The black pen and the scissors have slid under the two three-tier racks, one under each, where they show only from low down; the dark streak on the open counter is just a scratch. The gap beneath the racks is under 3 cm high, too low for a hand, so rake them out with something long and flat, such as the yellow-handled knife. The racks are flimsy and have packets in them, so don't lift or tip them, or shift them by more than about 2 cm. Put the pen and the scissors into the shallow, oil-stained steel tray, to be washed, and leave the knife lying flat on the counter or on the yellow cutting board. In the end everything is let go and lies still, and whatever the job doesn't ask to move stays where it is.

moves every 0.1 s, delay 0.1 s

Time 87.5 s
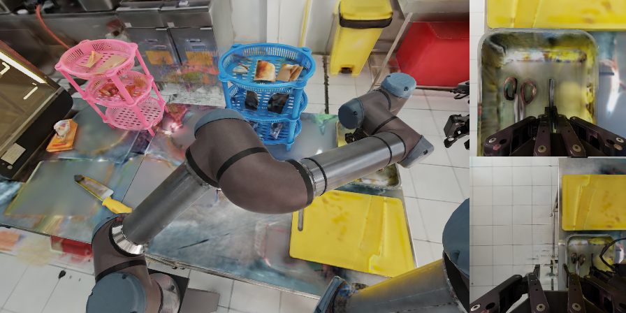C557 R639639339500600500403500523044 L597685368500600500403500523011

L500489499500500500531
L500478500500500500515
L497461497
L495447495
L490438490
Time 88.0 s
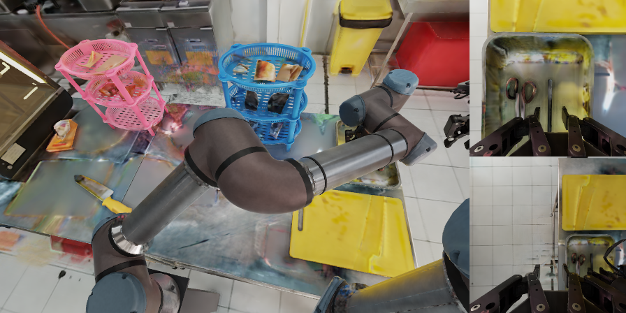C557 R639639339500600500403500523044 L596681368500600500403500523044

L486434486
L485438484
L484445484
L486455486
L489463488
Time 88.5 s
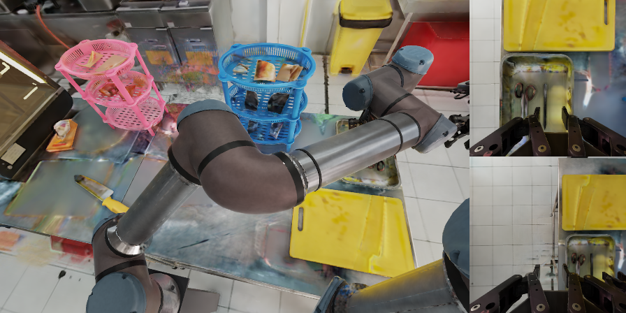C557 R639639339500600500403500523044 L593663364500600500403500523044

L492475491
L495484494
L498491496
L499495498
L500497498
